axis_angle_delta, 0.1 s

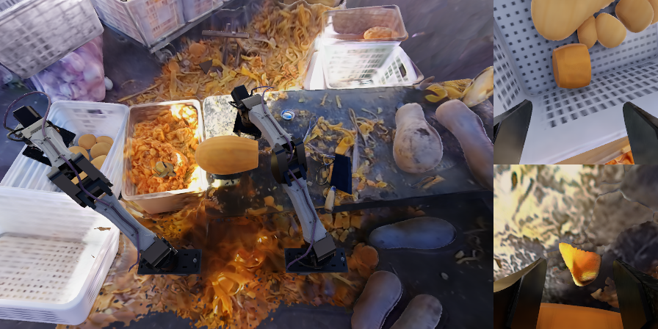R 500 -22 293, 36 -4 -93, -23 -97 -5, 62. L 380 684 355, 25 53 -81, 94 -32 9, 87. Camera -148 -10 1193, 49 -1 -87, -1 -100 0

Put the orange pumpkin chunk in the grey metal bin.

right position: -0.2 -0.1 -1.1; rotation: -0.59 0.80 -0.12 0.9; gripper: 6.2
left position: 0.0 0.0 0.0; rotation: 0.82 0.55 0.15 0.1; gripper: 8.7
